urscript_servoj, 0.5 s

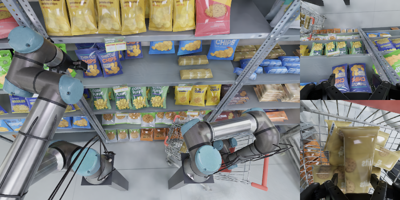R joints 14 9 93 -165 -81 -151, 246 -536 -661, 4 47 -88, -96 26 9, 77. L joints 72 -127 113 -102 -83 -15, 366 331 309, 45 -2 -89, 2 100 -1, 88. Camera -160 -4 877, 53 -1 -85, -2 -100 1
servoj([0.2405, 0.1522, 1.6248, -2.8851, -1.4147, -2.6411]) # right
rq_move(31) # right
servoj([1.2528, -2.2174, 1.9673, -1.7785, -1.4451, -0.2636]) # left
rq_move(0) # left

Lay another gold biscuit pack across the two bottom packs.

servoj([0.2473, 0.1483, 1.6245, -2.8904, -1.3971, -2.6423]) # right
